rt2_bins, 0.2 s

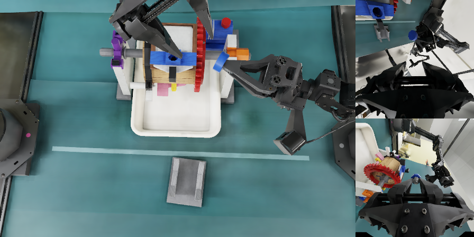R 78 -84 283, 28 96 -1, -25 8 96, 19. L 73 -9 380, -46 -60 -65, 29 -80 53, 51. Camera -176 0 785, 30 2 -95, 3 -100 -1

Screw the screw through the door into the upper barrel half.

0 138 120 159 155 97 110 234 156 114 135 136 165 148 63
